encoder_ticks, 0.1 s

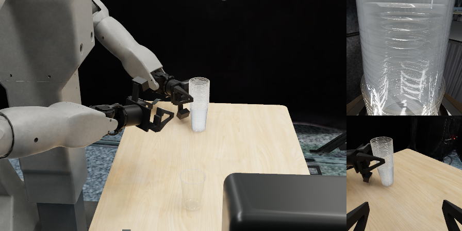R joints 3 -53 58 120 -26 7 -14, 339 -22 181, 67 72 -20, 73 -68 1, 89. L joints -9 51 -35 -92 -138 38 -18, 452 206 128, 69 -72 8, 72 70 -1, 74. Camera 448 -1200 760, -5 89 -45, 100 6 0
2082,1440,2705,3418,1750,2122,1889,89,1941,2633,1644,1000,478,2484,1839,74

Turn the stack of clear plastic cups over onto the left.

2082,1440,2705,3418,1750,2122,1889,90,1940,2645,1646,995,480,2482,1842,90
